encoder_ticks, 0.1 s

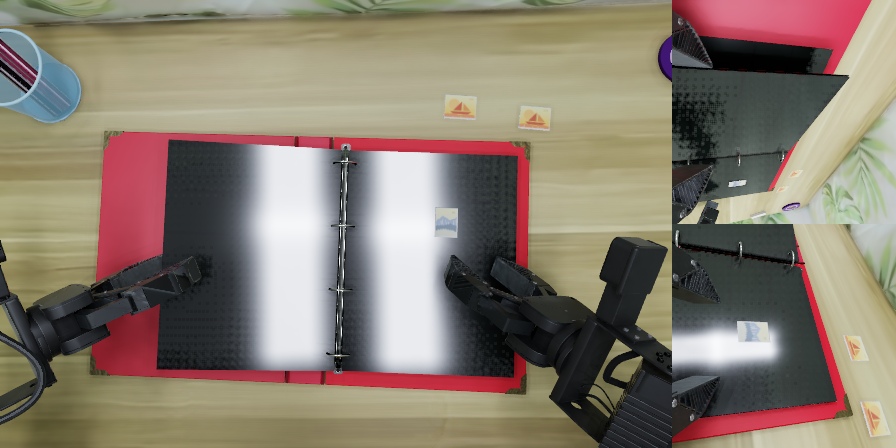R joints 31 -41 3 -131 -86 38 -30, 294 -152 43, 47 43 -77, -2 -86 -50, 67. L joints 28 38 18 -118 89 63 -1, 298 200 79, 41 -70 -59, -3 -66 75, 85. Camera 308 -8 720, 6 4 -100, 0 -100 -4
2400,1579,2087,557,1064,2482,1702,67,2372,2485,2250,711,3065,2767,2042,85

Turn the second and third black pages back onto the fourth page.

2400,1580,2093,563,1060,2486,1696,67,2366,2487,2275,747,3085,2792,1977,85
